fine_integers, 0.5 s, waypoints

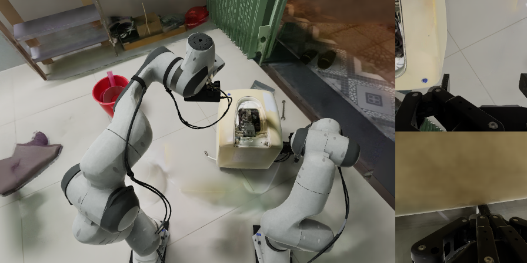R 523 -336 14, 27 89 -36, 96 -26 9, 1. L 494 61 515, 26 0 -96, 1 100 1, 88. Camera -111 41 1218, 52 4 -86, 4 -100 -2
52262,-33561,1404,-16857,-13740,-12392,55,49377,6108,51497,156,28749,90,8760

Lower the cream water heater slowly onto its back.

52252,-33318,1420,-16848,-13758,-12376,34,49364,6104,51497,158,28757,93,8759
